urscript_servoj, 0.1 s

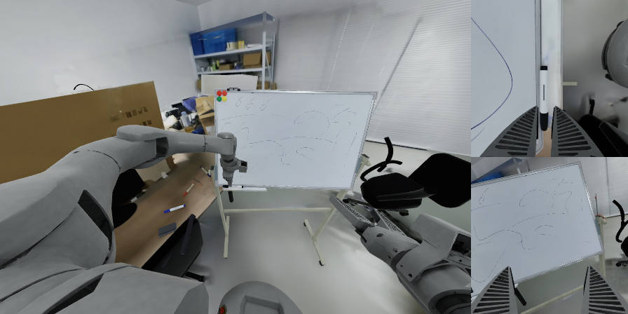R joints -139 -36 19 -166 46 4 -29, 364 -245 278, 94 3 -34, -8 -95 -30, 119. L joints -33 39 105 -91 -17 58 -47, 618 226 57, 22 11 -97, -97 -11 -23, 24. Base. Head 12 36. Camera 49 37 674, 79 20 -58, 19 -98 -8
servoj([-2.4269, -0.6356, 0.3350, -2.9024, 0.8006, 0.0724, -0.5124]) # right
rq_move(3) # right
servoj([-0.5797, 0.6890, 1.8349, -1.5906, -0.3048, 1.0115, -0.8185]) # left
rq_move(205) # left
set_base([0.000, 0.000, 0.0000])
set_head([0.2040, 0.6265])

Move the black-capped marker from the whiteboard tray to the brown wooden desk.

servoj([-0.5775, 0.6742, 1.8279, -1.5768, -0.3102, 1.0197, -0.8186]) # left
set_base([0.000, 0.000, -0.0006])
